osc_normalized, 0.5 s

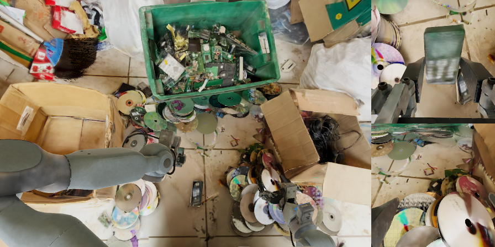R 298 -223 211, 79 10 -60, 14 -99 2, 101. L 388 136 210, 26 -27 -93, -27 -94 20, 40. Camera 148 196 1158, 37 -9 -92, -4 -100 9

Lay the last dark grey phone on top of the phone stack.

[0.000, 0.000, 0.000, 0.000, 0.000, 0.000, -1.00, -0.220, -0.192, -0.160, 0.179, 0.306, 0.011, 1.00]
